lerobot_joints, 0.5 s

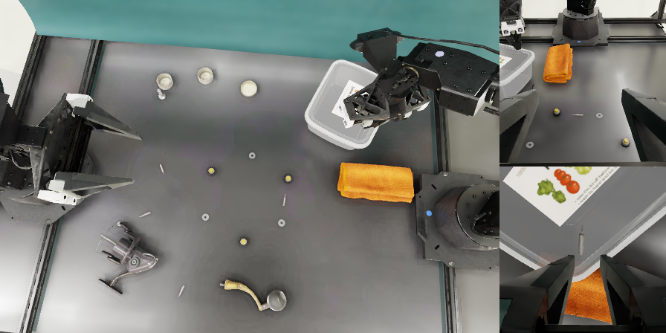R joints -36 -8 34 0 64 35, 168 -234 110, 0 -1 -100, 34 -94 1, 19. L joints 0 -54 66 0 -6 0, -3 174 286, 0 -99 -11, -100 0 1, 61. Camera -118 -21 722, 26 4 -96, 10 -99 -1
{"right_j1.pos": -36.0, "right_j2.pos": -7.7, "right_j3.pos": 34.1, "right_j4.pos": -0.3, "right_j5.pos": 63.9, "right_j6.pos": 34.7, "right_grip.pos": 31, "left_j1.pos": -0.5, "left_j2.pos": -54.1, "left_j3.pos": 66.1, "left_j4.pos": 0.1, "left_j5.pos": -5.7, "left_j6.pos": -0.4, "left_grip.pos": 100}

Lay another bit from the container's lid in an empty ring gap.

{"right_j1.pos": -35.1, "right_j2.pos": -4.3, "right_j3.pos": 36.0, "right_j4.pos": -0.2, "right_j5.pos": 59.2, "right_j6.pos": 36.0, "right_grip.pos": 33, "left_j1.pos": -0.5, "left_j2.pos": -54.1, "left_j3.pos": 66.1, "left_j4.pos": 0.1, "left_j5.pos": -5.7, "left_j6.pos": -0.4, "left_grip.pos": 100}
